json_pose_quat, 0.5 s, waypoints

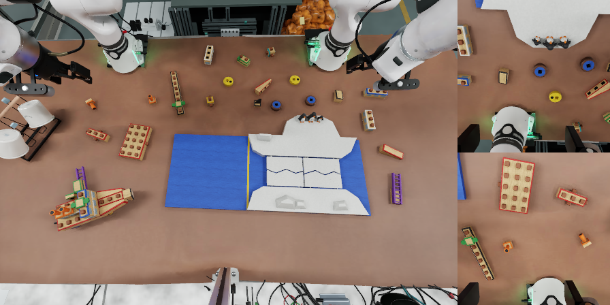R 401 -446 383, -28 -1 -96, 1 -100 1, 89. L 362 432 371, -38 1 -92, -1 -100 -1, 89. Camera 826 30 936, -33 -2 -94, 0 100 -2
{"right": {"position": [0.401, -0.446, 0.383], "rotation": [0.006, 0.990, 0.006, -0.143], "gripper": 0.089}, "left": {"position": [0.362, 0.432, 0.371], "rotation": [0.005, -0.981, 0.004, 0.195], "gripper": 0.089}}

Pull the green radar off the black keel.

{"right": {"position": [0.310, -0.409, 0.354], "rotation": [0.004, 0.979, 0.007, -0.206]}, "left": {"position": [0.311, 0.417, 0.353], "rotation": [0.001, -0.978, -0.008, 0.207]}}
